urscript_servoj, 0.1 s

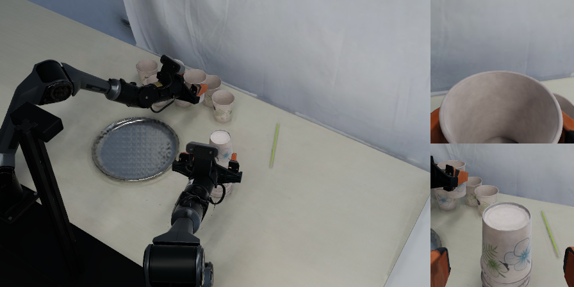R joints 22 55 -14 24 -23 -20, 276 -181 213, 91 31 -28, 32 -95 0, 91. L joints -30 126 -80 -34 -25 29, 548 55 146, 92 -22 -31, -24 -97 0, 67. Camera -496 -666 1215, 59 36 -72, 53 -85 0
servoj([0.3770, 0.9541, -0.2422, 0.4248, -0.4002, -0.3429]) # right
rq_move(22) # right
servoj([-0.5179, 2.1952, -1.3949, -0.5962, -0.4371, 0.5005]) # left
rq_move(83) # left

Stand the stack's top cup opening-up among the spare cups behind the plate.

servoj([0.3793, 0.9565, -0.2521, 0.4358, -0.4008, -0.3528]) # right
rq_move(19) # right
servoj([-0.5181, 2.2196, -1.3940, -0.5700, -0.4611, 0.4747]) # left
rq_move(99) # left
